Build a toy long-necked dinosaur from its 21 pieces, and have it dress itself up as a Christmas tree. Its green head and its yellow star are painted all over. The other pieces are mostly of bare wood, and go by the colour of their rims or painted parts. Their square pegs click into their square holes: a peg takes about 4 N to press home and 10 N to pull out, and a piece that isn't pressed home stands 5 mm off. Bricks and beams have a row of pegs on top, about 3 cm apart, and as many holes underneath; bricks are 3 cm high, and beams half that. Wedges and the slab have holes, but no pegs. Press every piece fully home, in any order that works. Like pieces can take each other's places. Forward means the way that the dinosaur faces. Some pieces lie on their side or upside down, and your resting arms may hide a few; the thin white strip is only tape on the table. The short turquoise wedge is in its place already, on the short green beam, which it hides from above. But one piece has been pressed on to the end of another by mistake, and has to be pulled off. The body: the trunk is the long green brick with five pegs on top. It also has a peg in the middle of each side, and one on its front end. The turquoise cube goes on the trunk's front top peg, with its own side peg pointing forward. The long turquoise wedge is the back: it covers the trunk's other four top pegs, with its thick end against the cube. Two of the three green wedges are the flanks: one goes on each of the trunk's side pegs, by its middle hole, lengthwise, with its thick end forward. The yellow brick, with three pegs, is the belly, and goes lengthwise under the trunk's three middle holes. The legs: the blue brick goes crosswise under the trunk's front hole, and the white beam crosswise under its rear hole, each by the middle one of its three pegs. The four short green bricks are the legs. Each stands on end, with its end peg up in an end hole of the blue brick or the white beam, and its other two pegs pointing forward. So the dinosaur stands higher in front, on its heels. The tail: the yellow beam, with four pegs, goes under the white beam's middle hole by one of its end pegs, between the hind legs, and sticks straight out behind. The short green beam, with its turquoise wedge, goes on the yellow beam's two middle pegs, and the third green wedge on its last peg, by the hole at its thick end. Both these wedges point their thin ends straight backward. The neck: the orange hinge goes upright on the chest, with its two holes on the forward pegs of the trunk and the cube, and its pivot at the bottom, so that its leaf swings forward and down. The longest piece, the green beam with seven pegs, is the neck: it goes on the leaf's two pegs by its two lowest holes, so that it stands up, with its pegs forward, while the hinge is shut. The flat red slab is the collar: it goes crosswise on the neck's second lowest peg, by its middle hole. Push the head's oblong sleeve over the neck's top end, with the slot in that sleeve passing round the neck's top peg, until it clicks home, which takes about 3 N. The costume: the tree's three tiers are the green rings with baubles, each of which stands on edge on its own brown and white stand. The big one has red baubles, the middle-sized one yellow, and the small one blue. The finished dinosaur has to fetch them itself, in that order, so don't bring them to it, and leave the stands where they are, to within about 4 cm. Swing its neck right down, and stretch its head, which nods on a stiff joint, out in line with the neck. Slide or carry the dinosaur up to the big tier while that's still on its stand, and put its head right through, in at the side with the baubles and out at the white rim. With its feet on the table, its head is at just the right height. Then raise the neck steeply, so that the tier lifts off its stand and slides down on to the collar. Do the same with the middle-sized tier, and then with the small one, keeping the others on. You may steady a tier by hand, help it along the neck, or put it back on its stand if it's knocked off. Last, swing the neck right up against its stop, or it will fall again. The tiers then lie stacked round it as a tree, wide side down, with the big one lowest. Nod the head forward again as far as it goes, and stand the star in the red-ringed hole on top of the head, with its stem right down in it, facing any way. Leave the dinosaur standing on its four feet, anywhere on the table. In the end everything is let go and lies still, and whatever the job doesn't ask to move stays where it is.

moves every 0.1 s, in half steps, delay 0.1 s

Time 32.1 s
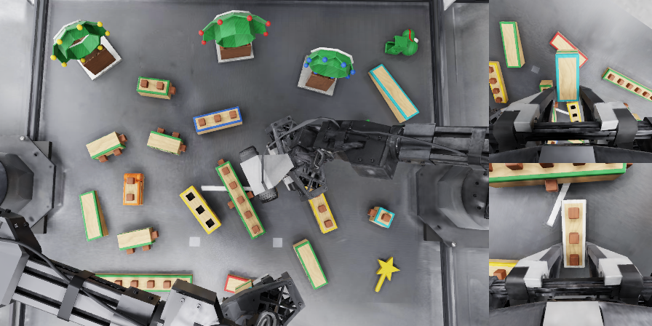C585 R520679263479597489454500589031 L503646210499600500411499454031

R512426497
R516414497501504506490
R539428491501506506490
R561450487501508504490
